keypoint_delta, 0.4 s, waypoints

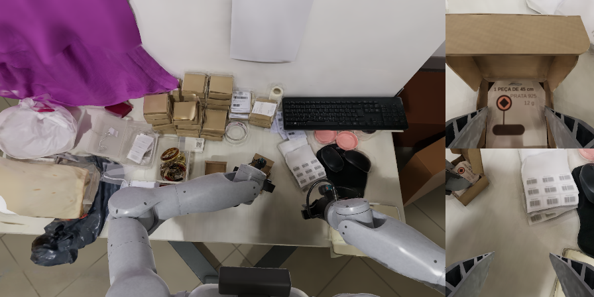R 290 1060 254, -11 91 39, 96 0 27, 55. L 122 1156 361, 19 91 37, 89 0 -46, 57. Camera 1190, 1 93 38, 100 -1 0

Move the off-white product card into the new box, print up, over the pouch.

R472508509513500512508500495 L485466477497500502505500498
